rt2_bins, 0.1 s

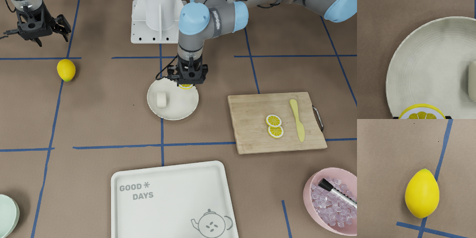R 240 -385 139, -7 -3 -100, 24 -97 1, 87. L 379 88 70, 0 0 -100, -1 -100 0, 57. Camera 854 -1 801, -41 7 -91, 6 100 5

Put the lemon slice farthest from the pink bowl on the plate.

0 128 128 128 128 128 128 1 128 127 122 128 128 128 131
